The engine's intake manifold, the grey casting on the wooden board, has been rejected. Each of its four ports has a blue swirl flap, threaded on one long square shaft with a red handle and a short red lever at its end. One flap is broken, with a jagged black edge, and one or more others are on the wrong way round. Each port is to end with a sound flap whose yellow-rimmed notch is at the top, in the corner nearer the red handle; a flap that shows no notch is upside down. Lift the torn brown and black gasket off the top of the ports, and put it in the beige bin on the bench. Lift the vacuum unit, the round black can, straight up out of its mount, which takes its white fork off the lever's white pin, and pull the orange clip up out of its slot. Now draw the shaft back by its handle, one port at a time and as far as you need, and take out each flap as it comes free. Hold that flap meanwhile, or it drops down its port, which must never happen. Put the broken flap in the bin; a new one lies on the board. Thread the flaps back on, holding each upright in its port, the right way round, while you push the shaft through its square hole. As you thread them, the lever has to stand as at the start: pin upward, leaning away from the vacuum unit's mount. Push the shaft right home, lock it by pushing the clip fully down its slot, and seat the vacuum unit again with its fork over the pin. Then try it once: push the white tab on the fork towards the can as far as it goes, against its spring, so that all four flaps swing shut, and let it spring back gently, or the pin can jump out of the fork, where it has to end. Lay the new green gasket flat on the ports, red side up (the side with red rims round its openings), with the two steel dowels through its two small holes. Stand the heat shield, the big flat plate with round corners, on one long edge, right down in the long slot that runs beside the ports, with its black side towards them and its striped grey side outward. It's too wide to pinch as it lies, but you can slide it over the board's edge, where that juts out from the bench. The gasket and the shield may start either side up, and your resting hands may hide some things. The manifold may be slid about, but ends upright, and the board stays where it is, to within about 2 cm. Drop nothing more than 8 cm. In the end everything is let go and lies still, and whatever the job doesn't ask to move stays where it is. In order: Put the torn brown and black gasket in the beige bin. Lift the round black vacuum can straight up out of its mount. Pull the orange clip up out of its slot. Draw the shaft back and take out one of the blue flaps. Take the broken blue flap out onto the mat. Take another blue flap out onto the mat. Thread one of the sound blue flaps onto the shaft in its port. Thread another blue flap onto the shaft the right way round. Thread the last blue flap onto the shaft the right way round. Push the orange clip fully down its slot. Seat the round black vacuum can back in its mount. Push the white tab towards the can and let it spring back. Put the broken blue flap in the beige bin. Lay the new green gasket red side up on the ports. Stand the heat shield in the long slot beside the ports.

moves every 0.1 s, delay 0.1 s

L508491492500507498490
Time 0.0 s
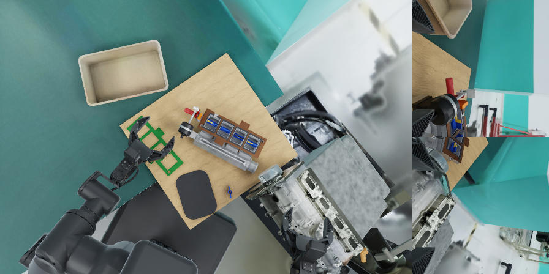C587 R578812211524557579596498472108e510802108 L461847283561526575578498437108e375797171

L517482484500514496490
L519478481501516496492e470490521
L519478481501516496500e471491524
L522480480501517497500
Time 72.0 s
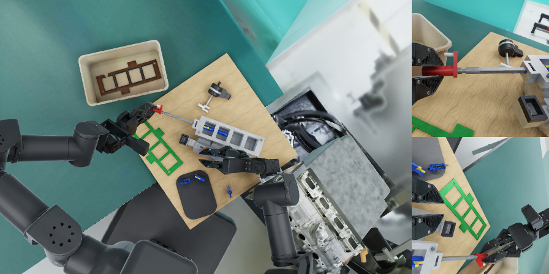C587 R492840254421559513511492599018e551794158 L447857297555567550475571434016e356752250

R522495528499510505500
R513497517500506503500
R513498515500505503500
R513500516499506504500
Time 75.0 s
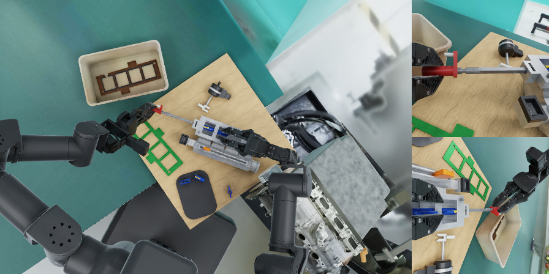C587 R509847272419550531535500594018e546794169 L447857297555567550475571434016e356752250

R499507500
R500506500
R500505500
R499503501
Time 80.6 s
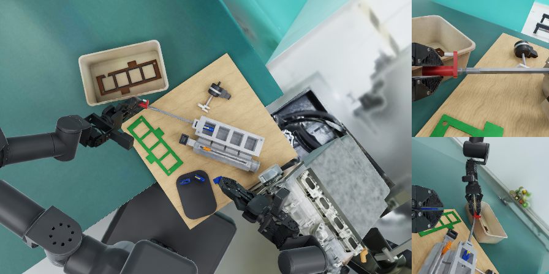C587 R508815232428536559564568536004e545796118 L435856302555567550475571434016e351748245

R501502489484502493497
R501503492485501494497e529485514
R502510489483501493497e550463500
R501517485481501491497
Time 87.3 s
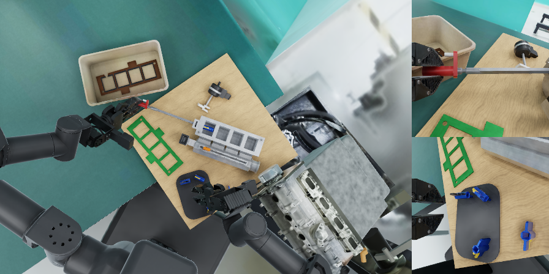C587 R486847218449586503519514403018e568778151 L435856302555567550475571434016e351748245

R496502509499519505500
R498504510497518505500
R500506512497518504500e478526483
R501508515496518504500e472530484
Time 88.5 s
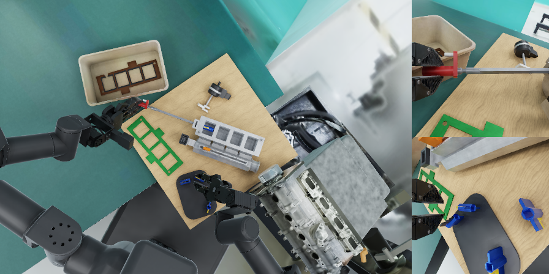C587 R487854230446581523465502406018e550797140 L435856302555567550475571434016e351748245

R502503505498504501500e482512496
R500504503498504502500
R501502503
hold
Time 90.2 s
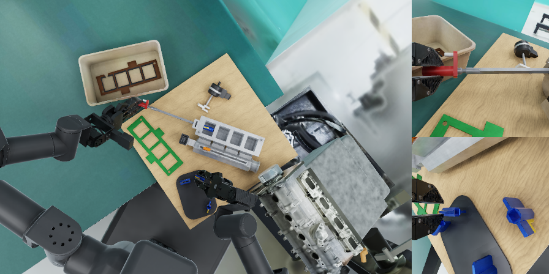C587 R488863231446581524460500408018e542802138 L435856302555567550475571434016e351748245

R500503500
hold
hold
hold
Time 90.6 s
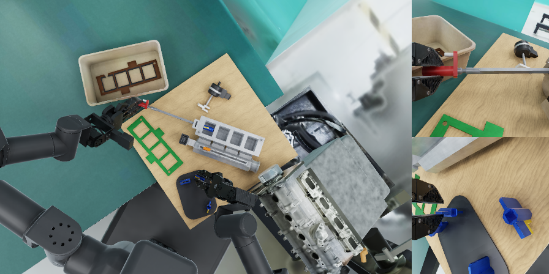C587 R488864231446581524460500409018e542802138 L435856302555567550475571434016e351748245

R499500499500499500495
R499500499500499500495
R500500500500500500494
R501500500500500500494
R501500500500500500495
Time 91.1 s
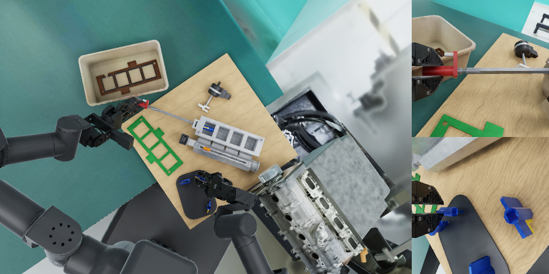C587 R487864231446581524460500408013e542802138 L435856302555567550475571434016e351748245

R501500500500500499495
R501500500500500499495
R500500500500500500495
hold
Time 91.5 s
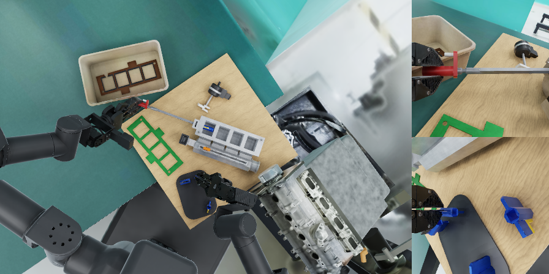C587 R487864231446581524460500408004e542802138 L435856302555567550475571434016e351748245

hold
hold
R501500500500500500507
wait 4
R501486500500500499490
R500471501
R502465510504501498497
R504467515506502497497
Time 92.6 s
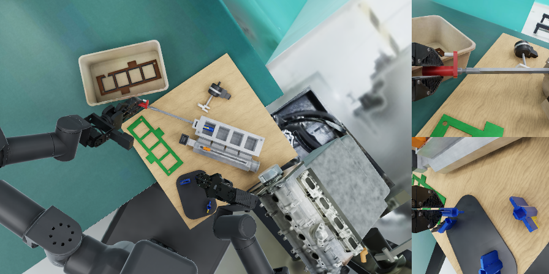C587 R488857232447581524460501409004e543801139 L435856302555567550475571434016e351748245

R505470518506502496497
R506471520506502496497
R506471522506502496497
R507472524506502496497
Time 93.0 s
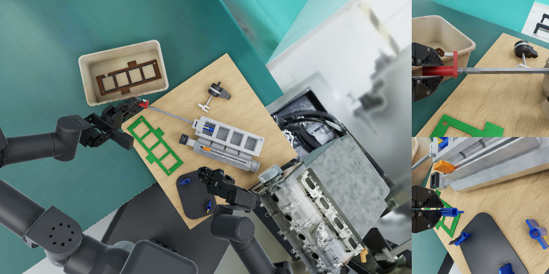C587 R490846238452582532457510410004e545800143 L435856302555567550475571434016e351748245

R507474526506501497497
R509477526505501498497
R512480527
R515482529501500499497
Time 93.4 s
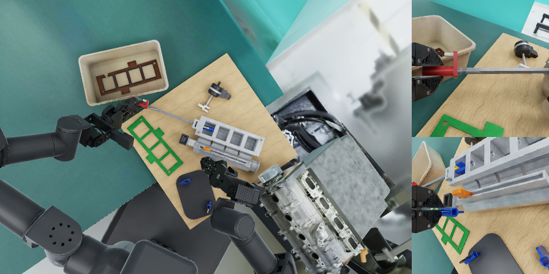C587 R494837248456581537456517412004e546799151 L435856302555567550475571434016e351748245

R516486531500499500497
R517490532499498501497
R519497532497497502497
R520500531495497503497e507484530
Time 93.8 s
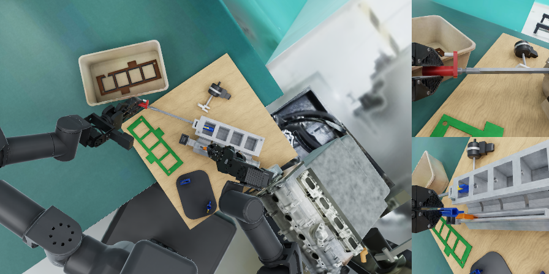C587 R499833259454582534458514410004e548796161 L435856302555567550475571434016e351748245

R514500520497498501497e507487520
R513502517497498501497
R509507515495497503497
R512507516495497503497
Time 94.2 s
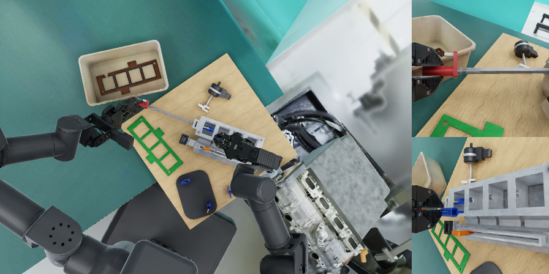C587 R505834266449582527462507408004e549791169 L435856302555567550475571434016e351748245

R508502511498498502497
R506504508
R503507506499499501497
R502508504
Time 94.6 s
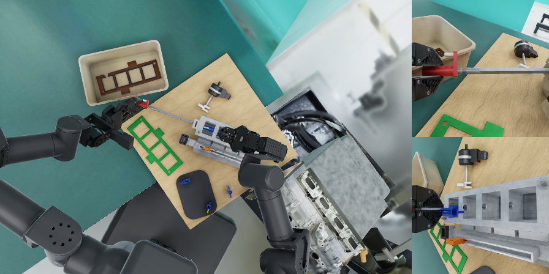C587 R508837270446581523464503407004e549789174 L435856302555567550475571434016e351748245

R501506504
R500506503499499500497
R500505503
R501504503499500501497
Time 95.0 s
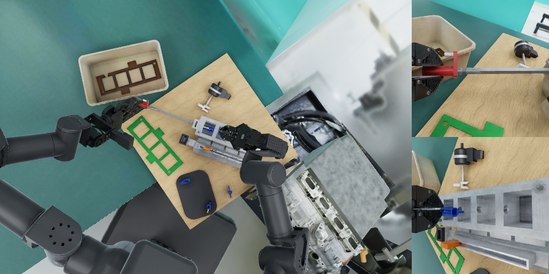C587 R509840271446581521465501406004e548789176 L435856302555567550475571434016e351748245

R501505503
R501503502
hold
hold
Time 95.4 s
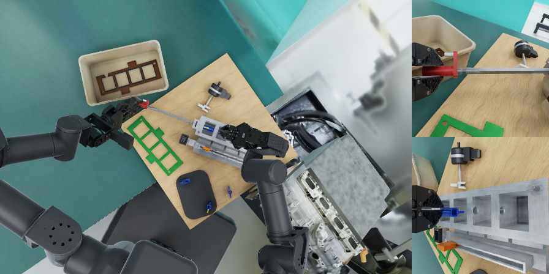C587 R509841272445581521465500406004e548789176 L435856302555567550475571434016e351748245

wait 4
R500502501499499500497
R500505501
R501507500
R501507499
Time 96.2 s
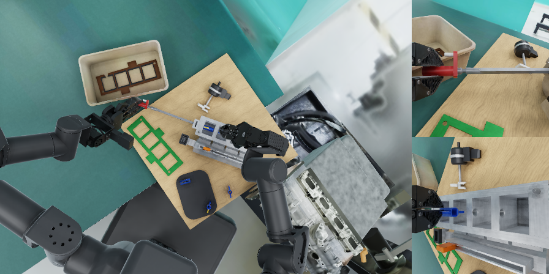C587 R509842273445581520465500406004e547788177 L435856302555567550475571434016e351748245

R500507499500500499497
R500508498
R501509498
R501507498
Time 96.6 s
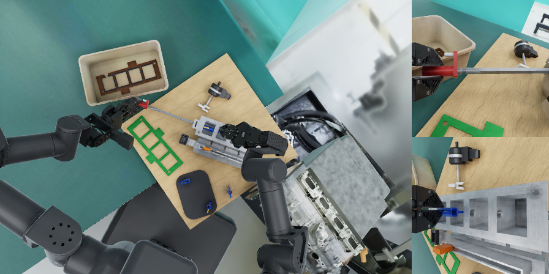C587 R509844273445581520466500406004e547789177 L435856302555567550475571434016e351748245

R501507498
R501508499
R501509499
R501509498
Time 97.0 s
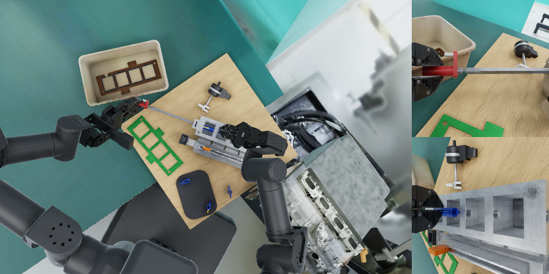C587 R509846273445581520466500406004e547789177 L435856302555567550475571434016e351748245

R500509498
R500510498
R501509499
R501507498
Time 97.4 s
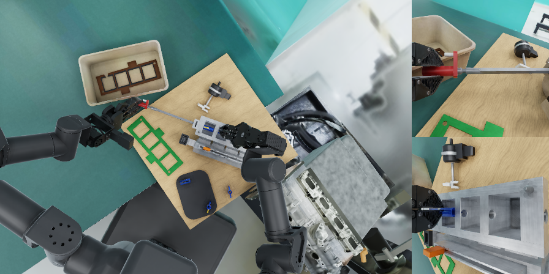C587 R509848273445581520466500406004e546790177 L435856302555567550475571434016e351748245

R500505498
R500503498e495503501
R501503499
R501502499
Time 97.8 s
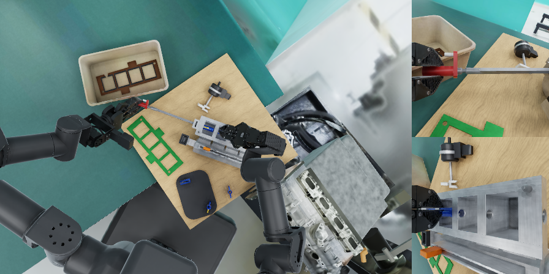C587 R509849273445581520466500406004e545790177 L435856302555567550475571434016e351748245

hold
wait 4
L503500499
L505500497
L508500496
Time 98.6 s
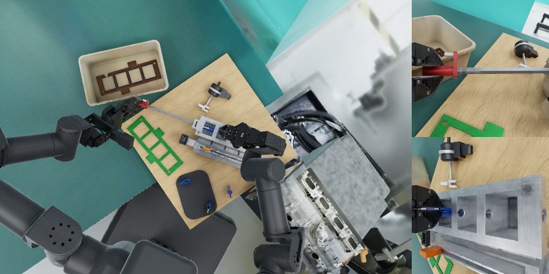C587 R509850273445581520466500406004e545790177 L435857302555567551475571434016e351748245

L509500496
L510500495
L510500495
L510500495
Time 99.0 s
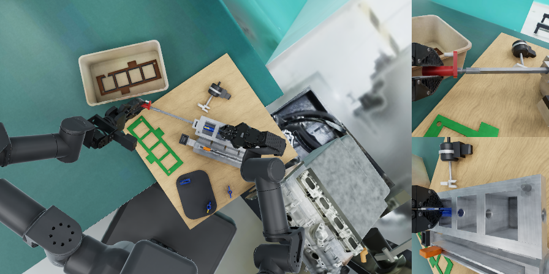C587 R509850272445581520466500406004e545791177 L438857301554567551475571434016e352749246

L508500496
L505500497
L503500497
L502500497
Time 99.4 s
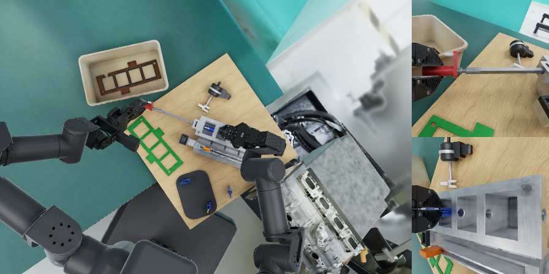C587 R509850272445581520466500406004e545790177 L439857300555567551475571434016e352749247

L502500498
L502500498
L502500498
L502500498
L502500498
L502500498
L502500498
L502500498
L502500498
L502500498
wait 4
R500500500499500499514 L507500497
R500500500499500499505 L512500495
L512500495
R498499501 L504501498
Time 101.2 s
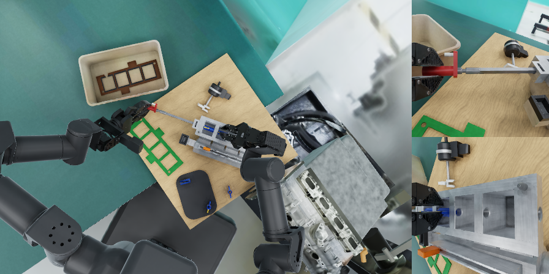C587 R510850272446582519465499406009e545790177 L443856298555566550475571434016e354750248

R498499501 L503501499
R498499501 L503501499
R498498501 L504501499
R498498501 L503501500
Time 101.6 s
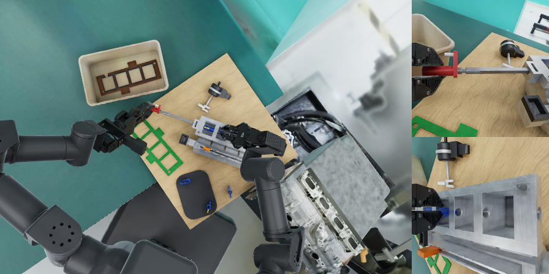C587 R510850272446582519465499406007e545790177 L446856297555566550475571434016e355751249

R498499501 L503501500
R498499501 L502501500
R498499500 L501501500
R498499500
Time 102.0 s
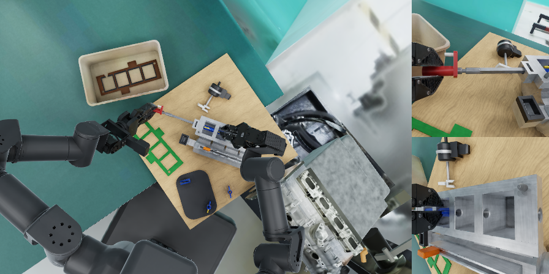C587 R510850272446582519465499406007e545790177 L448856297555566550475571434016e356752250

R498499500 L497501501
L497501502
L497501502
L496502502
L496502502
L496501502
L496501502
L496501502
L496501502
L496501502
L497501502
L497501502
L497501502
L497501502
L497501502
L497501502
L497501502
L498501502
L498501501
L498501501
L498501501
L498501501
L498501501
L498501501
R500500500500500500513
R500500500500500500513
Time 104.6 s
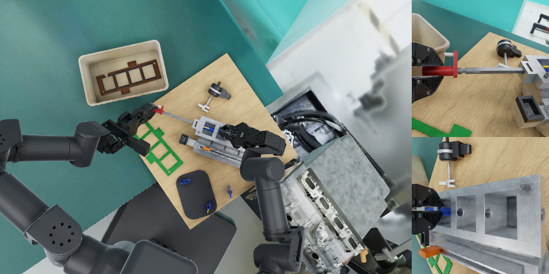C587 R509850272446582519466499406008e545790177 L448856297555566550475571434016e356752250

R500500500500500500510
hold
hold
hold
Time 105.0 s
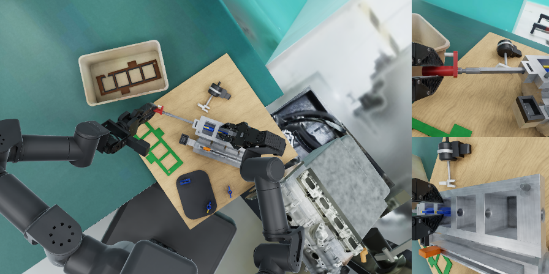C587 R509850272446582519466499406019e545790177 L448856297555566550475571434016e356752250

hold
R500484500501499500500
R500469499
R502474495506495494500
R504487491510490489500
R502498485510488488500
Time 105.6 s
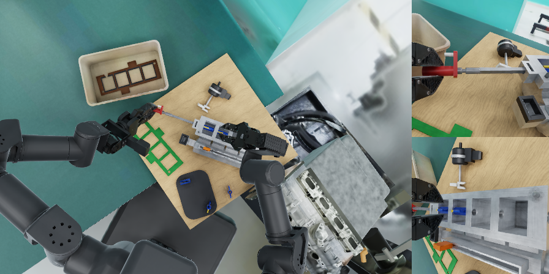C587 R510841271449584521471506405019e548789175 L448856297555566550475571434016e356752250

R502501484510488488500
R501502484510488488500
R501502484509488488500
R501502484509488489500e518491482
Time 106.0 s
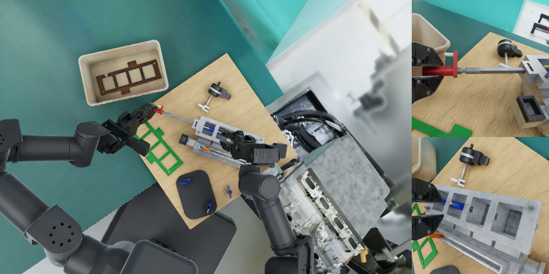C587 R510841265461588526490524403019e553789167 L448856297555566550475571434016e356752250

R502502484510488488500e519489482
R504502483510488487500
R502502484509488488500
R501503483509488488500
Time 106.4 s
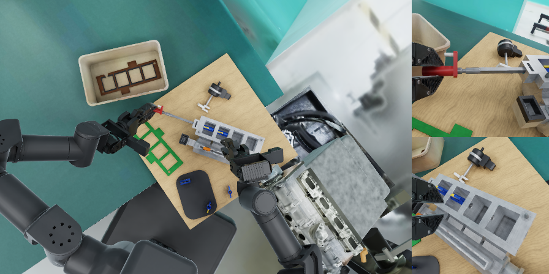C587 R511842259471590533512538408019e560786160 L448856297555566550475571434016e356752250

R501503483509488488500
R501504482509488488500
R502504483509488488500
R502505482508488488500
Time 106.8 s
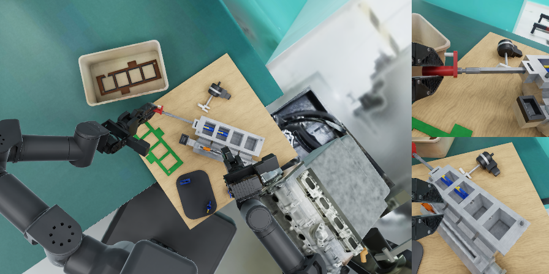C587 R512843253481589542534546418019e564783152 L448856297555566550475571434016e356752250

R502505482508488488500
R502506482508488488500
R502506481508488488500
R502507481508488488500
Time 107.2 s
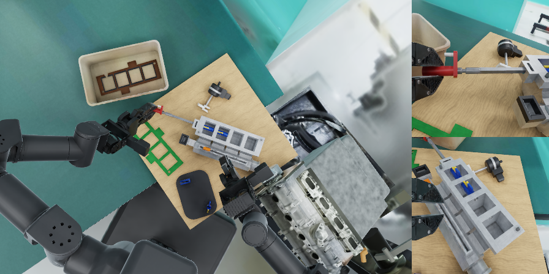C587 R513844247488585551556548432019e567780144 L448856297555566551475571434016e356752250

R502508481508488488500
R502509480508488488500
R501509479507488488500
R501510479507488488500
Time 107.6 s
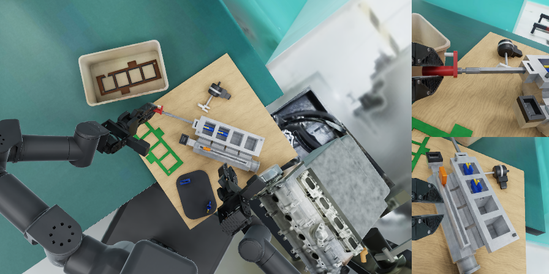C587 R514846240494580560575544450019e569777136 L448856297555566551475571434016e356752250

R502509480507487488500e500494478
R503511479506487488500
R504511479507488488500
R503513478507488489500
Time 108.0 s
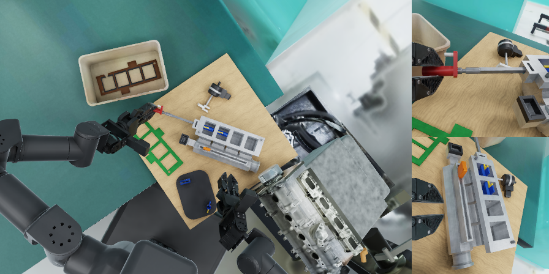C587 R515849233495573568590533471019e570774128 L448856297555566551475571434016e356752250

R503515477506487489500
R505516477506487488500
R505517477506487488500
R504517478506488490500
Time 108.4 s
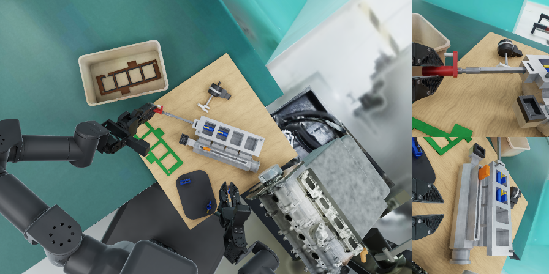C587 R516854226493566575598519492019e570770122 L448856297555566551475571434016e356752250

R504515481505490491500
R504513484503492493500
R503510488503494495500
R504508491502495496500
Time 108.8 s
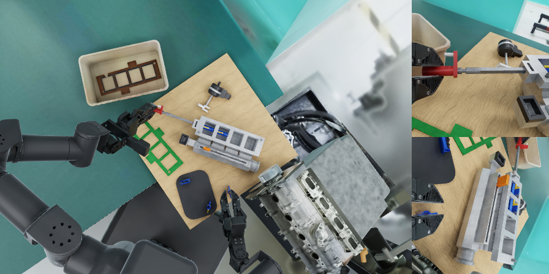C587 R517859219489561578599508507019e570768118 L448856297555566551475571434016e356752250

R502507492501496497500
R503505494502497497500
R502505494502497497500
R502505494501497497500
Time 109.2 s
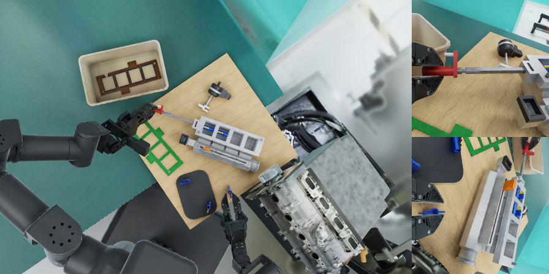C587 R517861216487560579599503513019e569768117 L448856297555566551475571434016e356752250

R502504496501497498500
R502504496502497498500
R502503497
R501502498
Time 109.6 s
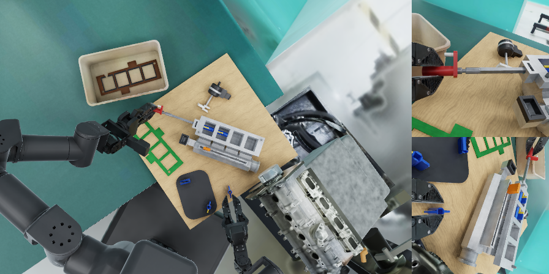C587 R518863214486558580598500517019e569768117 L448856297555566551475571434016e356752250

hold
hold
R500505500
R500511500
R499514500
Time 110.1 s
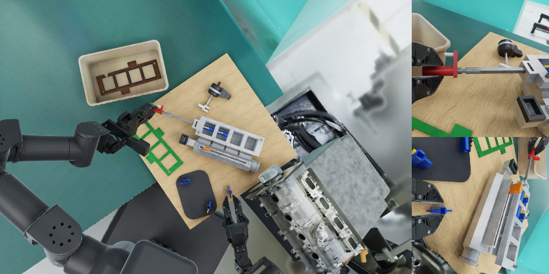C587 R518864214486558580598500517019e569769117 L448857297555566551475571434016e356752250

R499512500
R499509500
R499505500
R499504500
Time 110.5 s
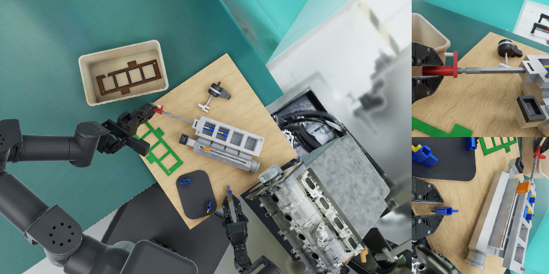C587 R518868214486558580598500517019e568772118 L448857297555566551475571434016e356752250

R499505500
R499506499
R499506499
R499506500
